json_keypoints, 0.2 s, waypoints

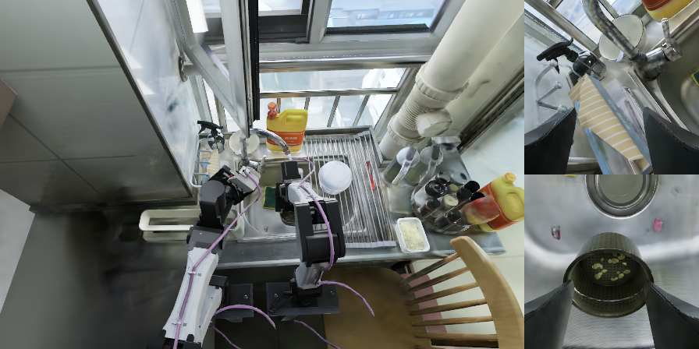R 298 -123 -10, 28 -7 -96, -11 -99 4, 64. L 318 77 228, 92 -29 -26, -40 -73 -55, 59. Camera -114 -4 982, 50 -2 -87, -4 -100 0
{"right": {"points": [263.8, -114.5, 104.4, 302.5, -81.5, -12.0, 293.3, -164.4, -8.7]}, "left": {"points": [207.6, 112.4, 259.3, 302.1, 47.9, 205.6, 333.4, 106.1, 249.6]}}

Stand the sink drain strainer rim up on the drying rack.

{"right": {"points": [244.0, -117.9, 143.1, 285.5, -84.7, 25.2, 265.8, -178.8, 31.1]}, "left": {"points": [207.5, 112.4, 259.3, 301.7, 47.6, 205.2, 333.5, 106.5, 249.8]}}
